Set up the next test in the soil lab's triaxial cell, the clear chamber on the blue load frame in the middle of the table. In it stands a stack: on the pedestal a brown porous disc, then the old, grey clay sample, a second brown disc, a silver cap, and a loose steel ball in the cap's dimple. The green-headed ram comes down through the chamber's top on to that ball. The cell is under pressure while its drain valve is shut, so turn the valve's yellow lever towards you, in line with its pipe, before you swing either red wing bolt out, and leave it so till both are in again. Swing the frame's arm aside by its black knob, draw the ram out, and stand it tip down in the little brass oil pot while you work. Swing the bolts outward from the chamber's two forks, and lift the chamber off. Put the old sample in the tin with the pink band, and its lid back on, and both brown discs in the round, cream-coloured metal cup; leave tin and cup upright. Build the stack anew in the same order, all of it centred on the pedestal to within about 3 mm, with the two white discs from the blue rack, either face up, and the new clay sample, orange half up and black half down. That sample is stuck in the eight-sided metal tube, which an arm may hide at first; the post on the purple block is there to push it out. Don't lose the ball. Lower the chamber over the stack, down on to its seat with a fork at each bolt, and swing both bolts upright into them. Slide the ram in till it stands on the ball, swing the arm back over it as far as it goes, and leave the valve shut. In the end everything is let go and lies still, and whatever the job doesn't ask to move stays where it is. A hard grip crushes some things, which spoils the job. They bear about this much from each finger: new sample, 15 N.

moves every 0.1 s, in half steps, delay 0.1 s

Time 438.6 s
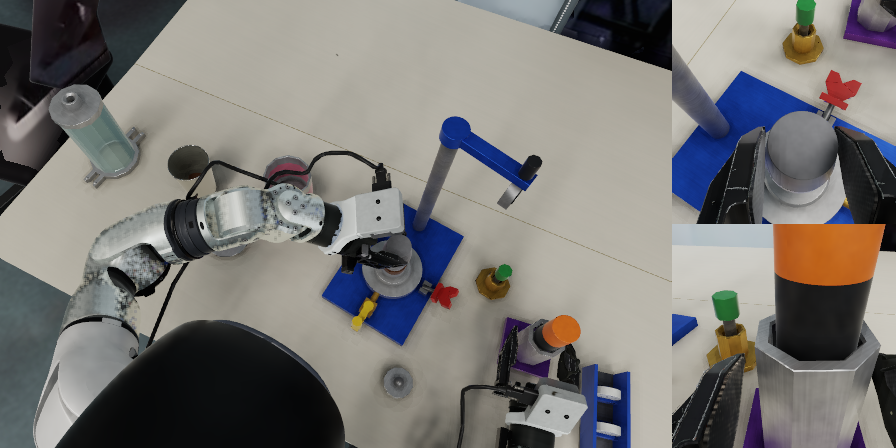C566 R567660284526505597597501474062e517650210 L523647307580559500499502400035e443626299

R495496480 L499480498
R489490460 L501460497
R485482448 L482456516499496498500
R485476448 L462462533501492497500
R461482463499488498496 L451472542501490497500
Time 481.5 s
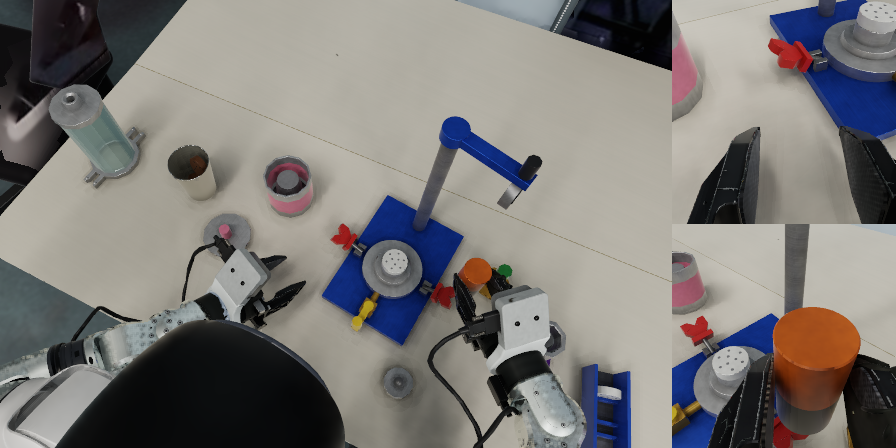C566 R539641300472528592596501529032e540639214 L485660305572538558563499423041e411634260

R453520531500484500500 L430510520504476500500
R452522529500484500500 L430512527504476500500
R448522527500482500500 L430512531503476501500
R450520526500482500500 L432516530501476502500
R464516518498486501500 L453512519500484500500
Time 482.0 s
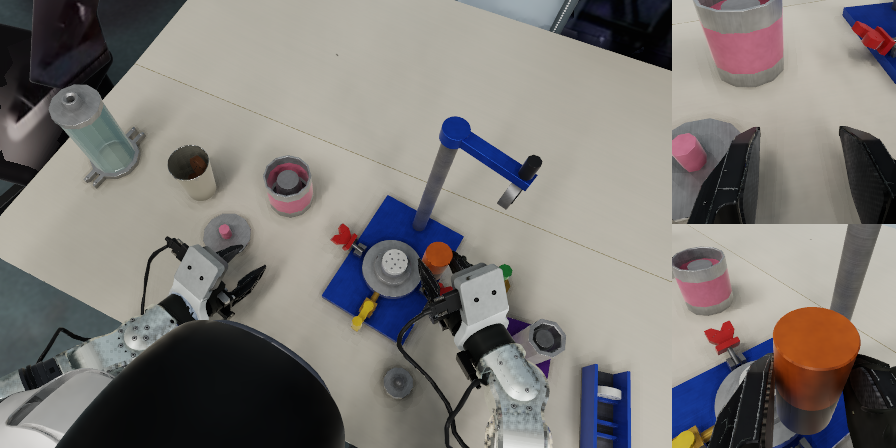C566 R529645306462528588592500539032e539641220 L471661311560535572577502436041e408630252

R469512514499490503500 L460514515498486501500
R472510515501490502500 L462514514497486502500
R472508515501490502500 L461516512497486502500
R475506513500490500500 L464514510498488501500
R477504509500492500500 L469514507498490501500
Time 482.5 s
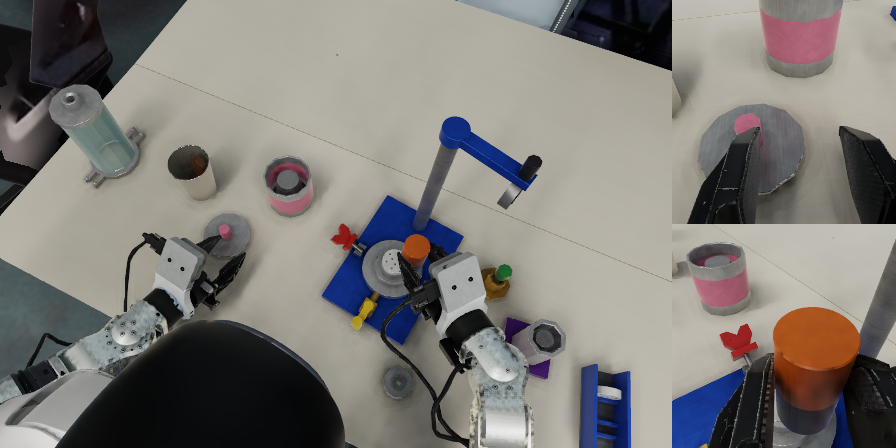C566 R523648309457528586589501545032e538641224 L463662315552534578583501444041e408630251

R479504508501492502500 L473512505497492502500
R481504507501492502500 L474512504497492502500
R482502509503492501500 L474512504497494502500
R482500509503494501500 L475512506497494502500
R484500508 L478512502497494502500
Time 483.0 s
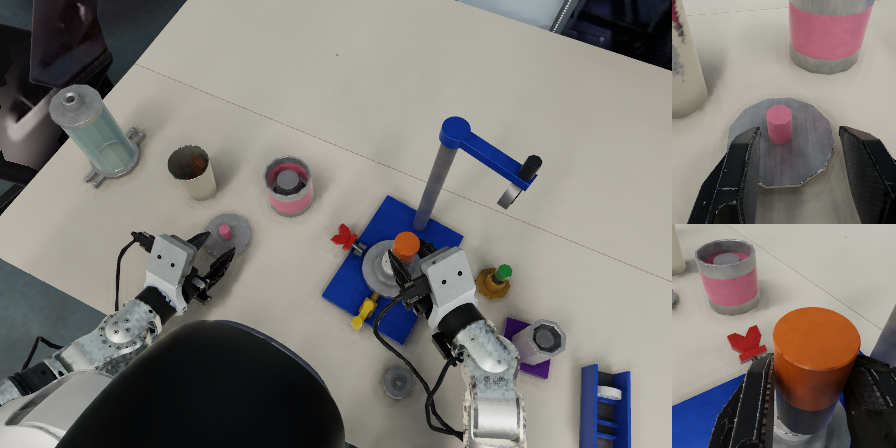C566 R520649311454529584588501548032e537642225 L460663317549533581585501448041e408630250

R487498506 L483510499498496504500e503502489
R492498502 L489508497
R492496502 L491510496
R492496502 L492508495
R492496502 L492506495
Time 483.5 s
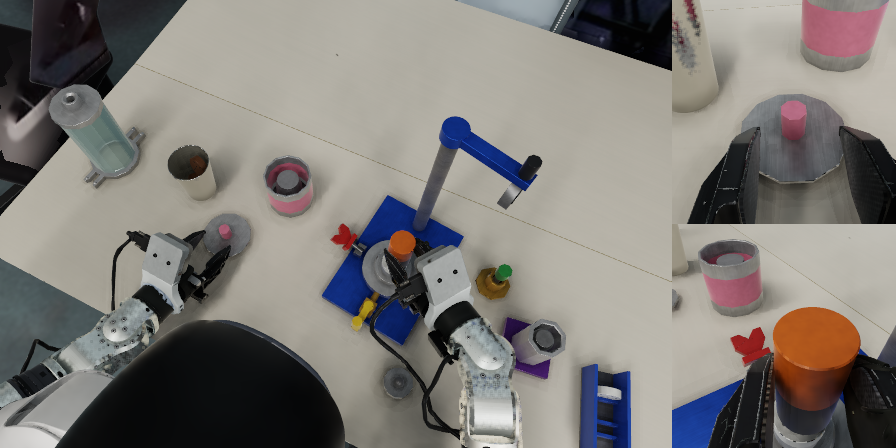C566 R519649311453528584587501548032e537642226 L458663318547534582587501450041e408631249

R497496502 L495506496
L496504498
hold
hold
hold
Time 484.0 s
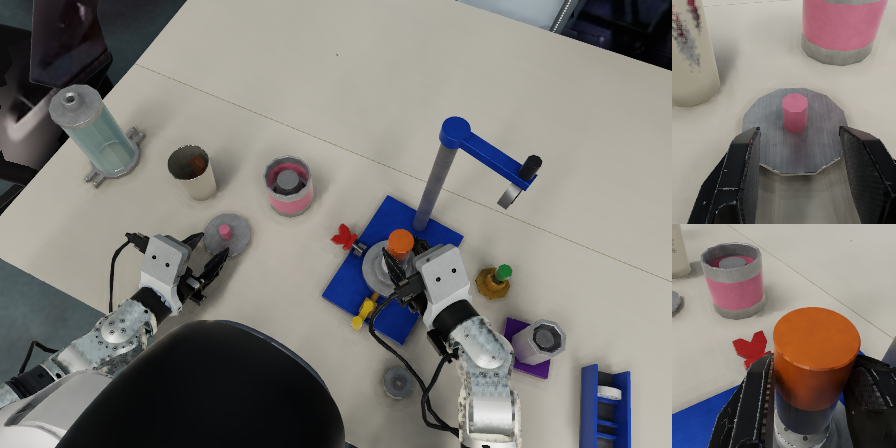C566 R519649312453528584587501549032e537642226 L457664317547535581586502450041e408631249

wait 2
R500506500 L507506512500498500495
R500510500 L511510522500498500495
R499512498 L515512524499500498495
R499512498 L507512512
R499512498 L505512509497500499494
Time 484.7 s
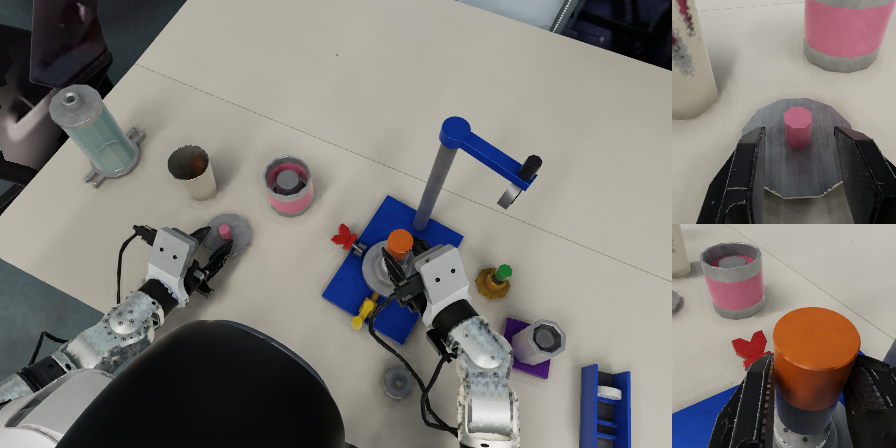C566 R519650312453527584587500549032e536642226 L459665320547534582586503450035e409633251

R499510498 L508510509497498499495
R500510496 L510510513
R500512496498498501500 L510510513
R498512497 L507508512
R499512498 L506508510
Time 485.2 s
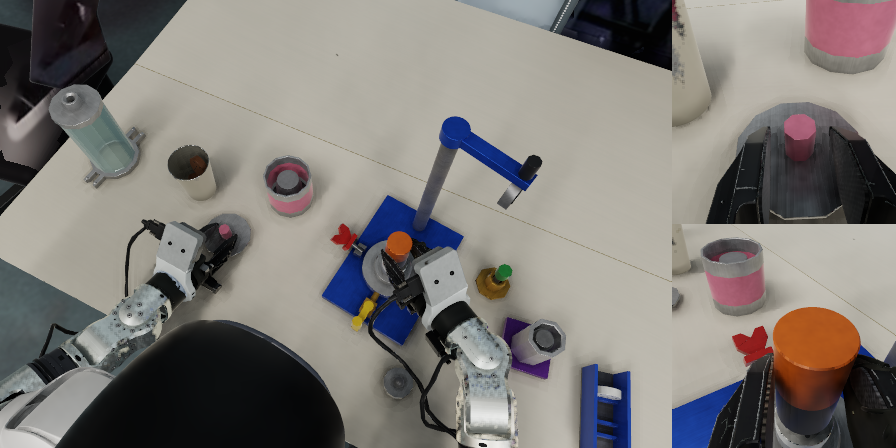C566 R519651312452527583587501550032e536642226 L461667323547535581586503449030e411635253

R499506498 L506506506
R501506497 L504504502
R501504497
R501504497
R501504497
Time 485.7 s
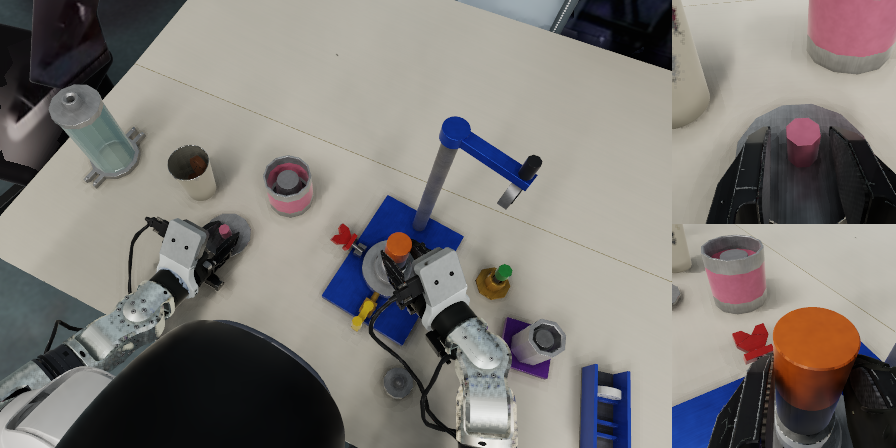C566 R519652312452527583587501550032e536642226 L461668324546536581586503450030e411636254

R501504497
R501504497
hold
hold
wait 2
R498500501499500498518 L500500500500500500494
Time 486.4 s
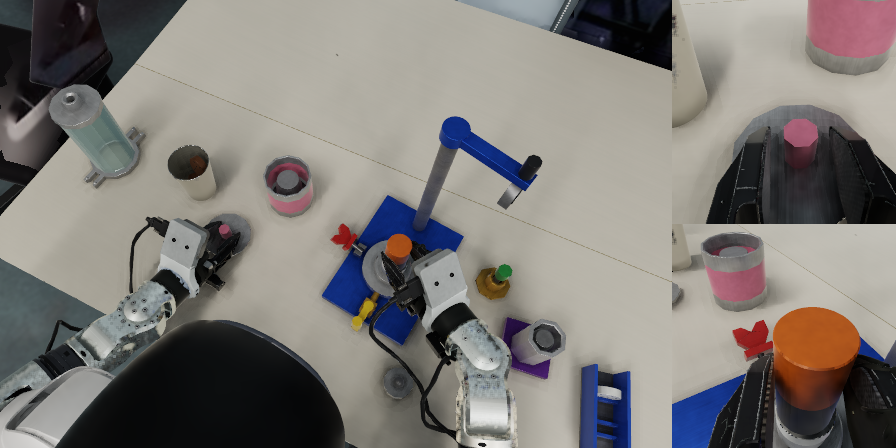C566 R519652311452527583587501550032e536642226 L461668324546536581587502450030e411636254

R498500501500500500518 L500500500500500500494
R498500501500500500511 L500500500500500500487
L500500500500500500487
L500500500500500500489
L500500500500500500493
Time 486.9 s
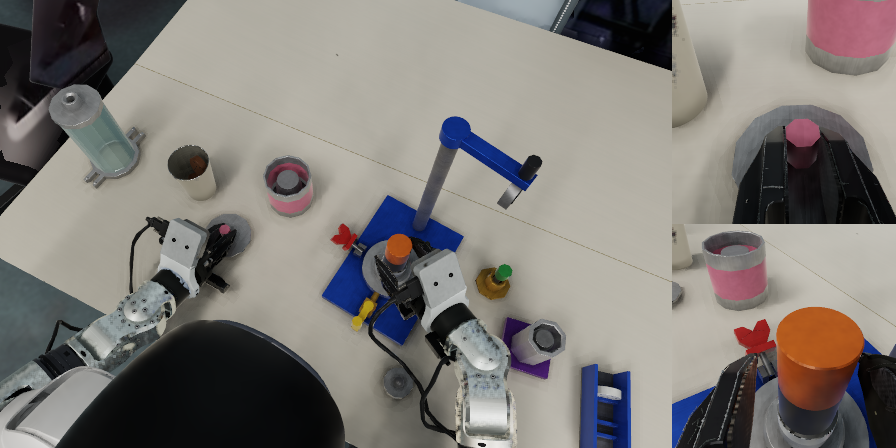C566 R518653311451528583586501550050e536642226 L461668324546536581587502450015e411636254

L500500500500500500495
R508490486 L500480500500500500495
R517482471 L501460502500500500504
R524474459 L509448506502502499500
R520472457 L515446512502504496500
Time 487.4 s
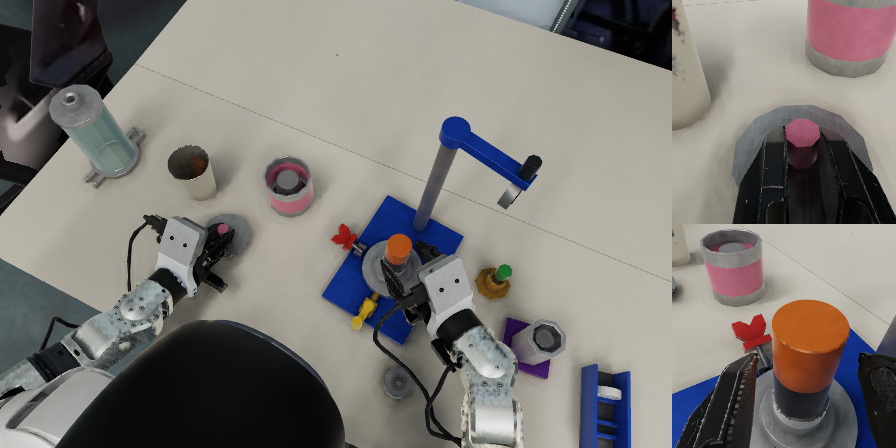C566 R521651308453528583587499549050e537642223 L461665324546537581586502450015e410634255

R528484457489496490500 L516452514502506499500
R531498455479492478500 L517452513502506499500
R536508452472488470495 L518452515502506499500
R535508453472488470495 L518452515503506498500
R540510454472490470494 L517452516503506498500
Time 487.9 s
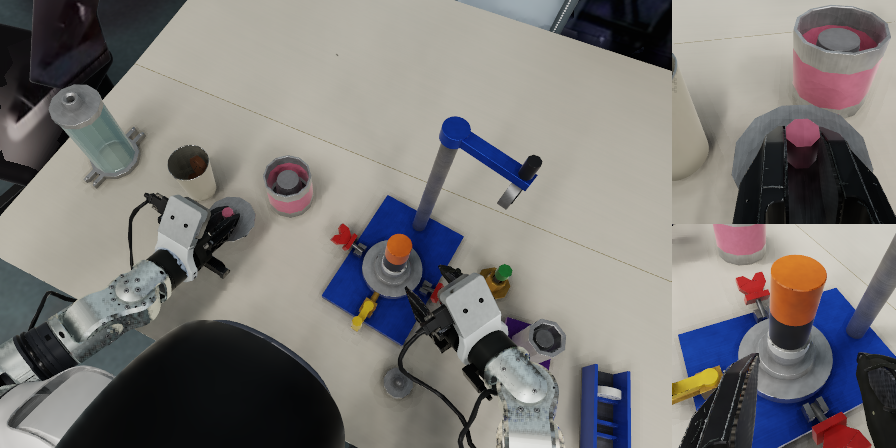C566 R528650299454544577584493554047e544635217 L465656326550537578584501446015e408630259

R537510454472490470500 L516454514
R542512453471492468500 L516452514503504501500
R541514452470492467500 L518452515503506501500
R543514452470492467495 L517452516503506501500
R545514451470492467495 L517452516503506498500
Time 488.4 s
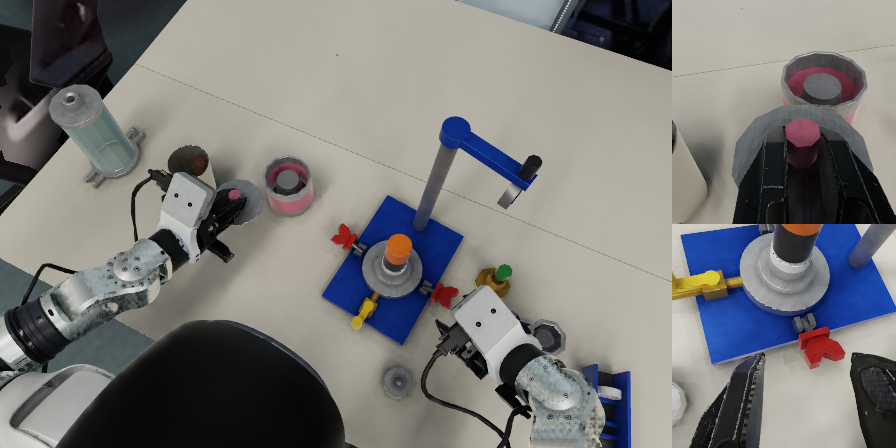C566 R536652289462569562576485563041e551625215 L469647328554537576581501442015e407627265

R546514453470492467494 L516456514
R548514452472492466500 L517456516503504498500
R551514453471492464500 L518464517502506499500
R552512451471492464500 L516470518503506501500
R552510451471494464495 L515484521
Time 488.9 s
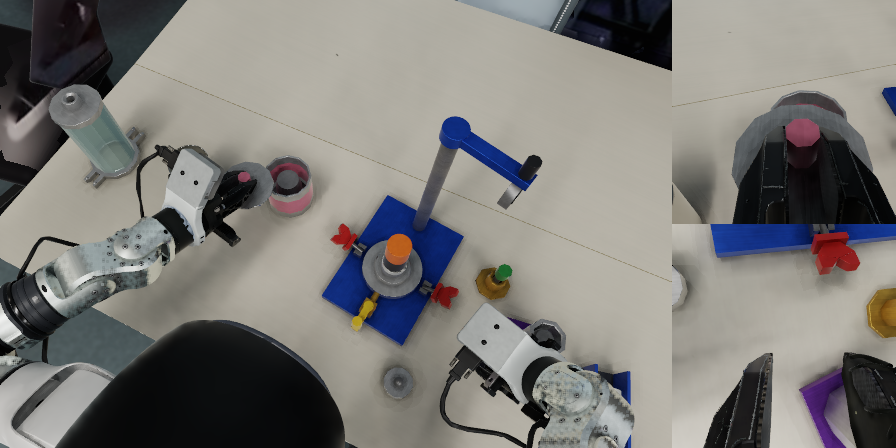C566 R545654279478588542565481574034e555614214 L473640331558536573578501438015e408624271

R554512450471494464495 L518492522503504501500
R558512453471494464494 L520506521
R562510455471494464500 L519512523503504501500
R577510465472488470500 L519516523503504501500
R589510473472482477500 L518520526504504502500
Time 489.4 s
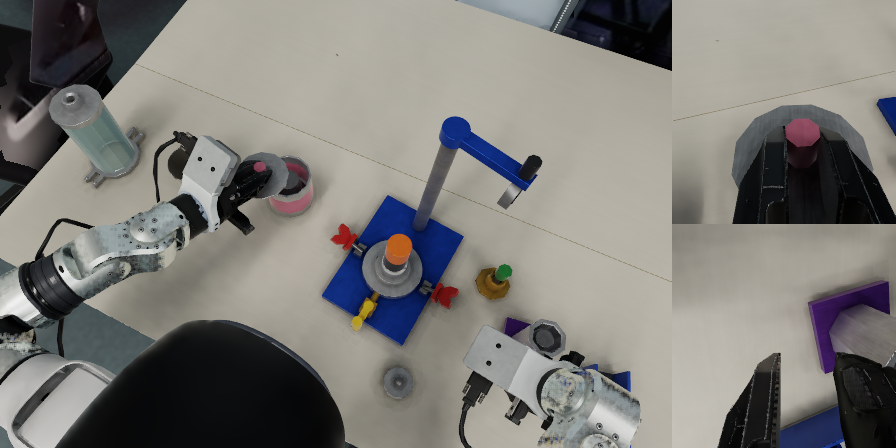C566 R554656270499598522552482583027e556608214 L478640334561536571576500435015e411625276

R576508482480488486500 L512514519
R577506488484488489500 L512510519506502501500
R577506492483486492500 L512508519
R587504496483484492500 L514504522506502499500
R566502490486492492500 L506500517
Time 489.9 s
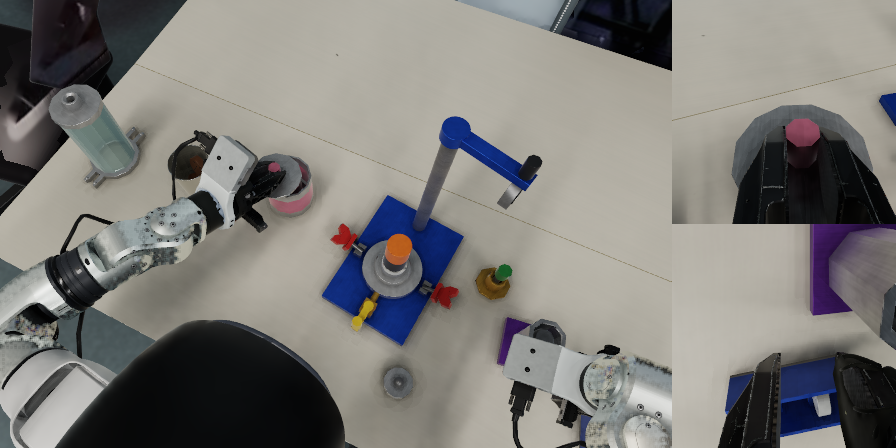C566 R569659268506599508537490592027e556607217 L482645337563537568574500432015e415628279

R558502488489494493500 L505498516
R551500492490496495500 L507494515506500499500
R551500495491494496500 L508494514506502499500
R546498491492498495500 L505492516506502499500
R538500489493498497500 L504492514506500499500
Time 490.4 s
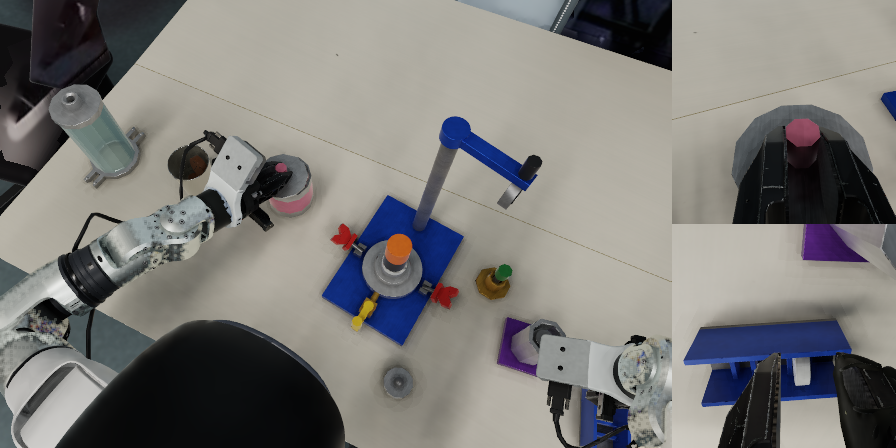C566 R578660268508600501528496596027e557608223 L484648338564538567572500431015e417630280

R531498490495500496500e501486516 L504490514506498499500
R530498491495502496500e499486517 L503488512506500499500
R530498491496502498500 L503488512506500499500
R526502493 L503488512506500499500
R526498496499502498500 L503486512508500498500
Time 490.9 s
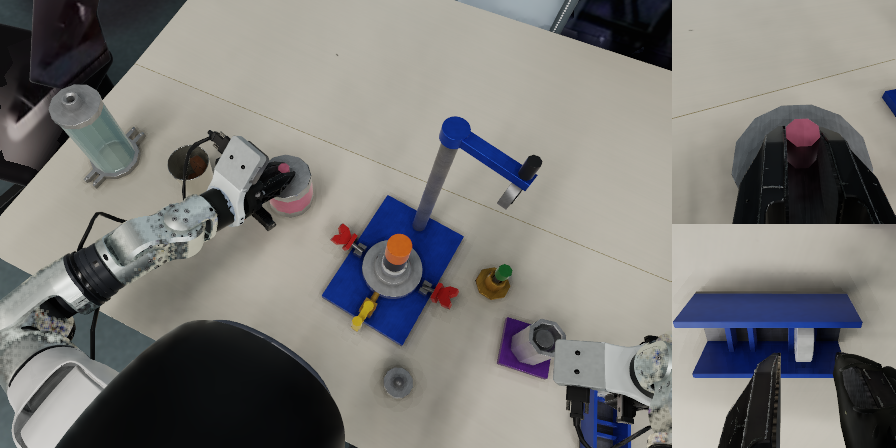C566 R583660267511599496524501597027e556606227 L485649339564538566572500431015e418631281

R521496496 L502486511508500498500
R517496497 L500484512506498499500
R512494497502506499500 L500484512506498499500
R511494498502506499500 L499484510506498499500
R511494498503506498500 L501484509506498499500
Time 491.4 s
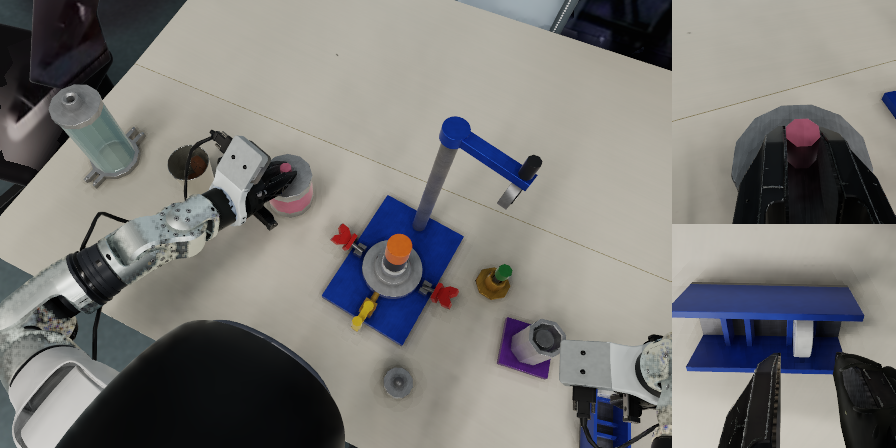C566 R585661267510599495523502597027e556607229 L485649339565537566572500430015e418631281

R510494496 L500486507
R508496498 L500488507
R506498499 L499494503
L501496502
hold
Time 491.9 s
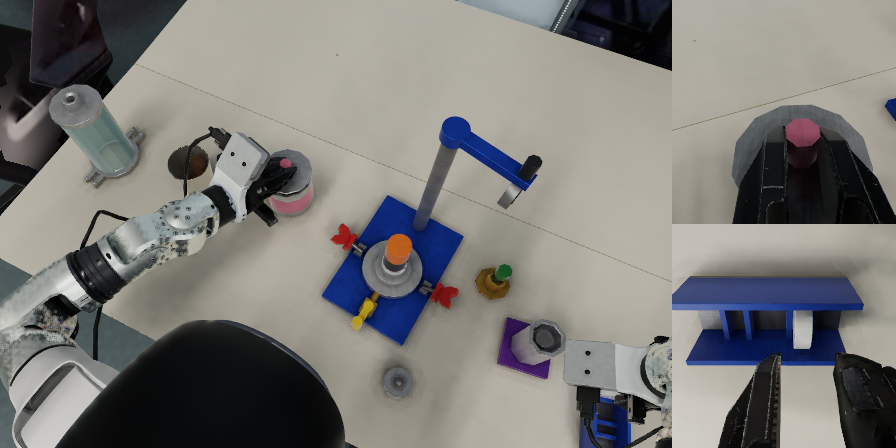C566 R586660267511599496524501597027e556607229 L485648340565536568572501431015e418631281

hold
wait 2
R502514499 L500506500
R502526499 L500512500
R502532499 L500516500
R500522500 L497514499
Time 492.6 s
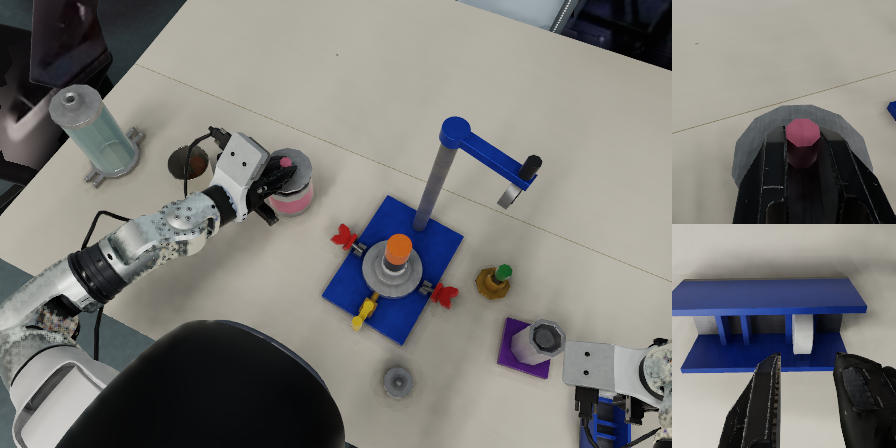C566 R586662267511599497526500597027e556608229 L485648340564535568572502431015e418631281

R502518499 L499512498
R499518498 L499512498
R499520498 L499514498
R499518498 L499514498
R500518500 L497514499
